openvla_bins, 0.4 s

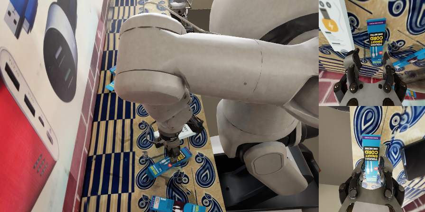R 90 -319 1266, 5 81 59, -97 17 -15, 40. L 32 162 857, 0 65 76, 47 67 -57, 62. Camera 797, 0 -65 -76

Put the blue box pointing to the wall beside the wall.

114 151 102 127 112 110 69 128 128 128 128 128 128 130
